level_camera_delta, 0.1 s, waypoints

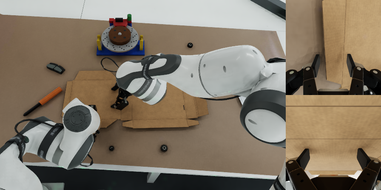R -108 830 441, -61 79 -2, 4 0 -100, 87. L -170 814 308, -7 95 32, -3 -32 95, 55. Camera 837, 3 87 49, 100 -4 0

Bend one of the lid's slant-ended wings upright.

R498506502500500500500 L511509500497501496499
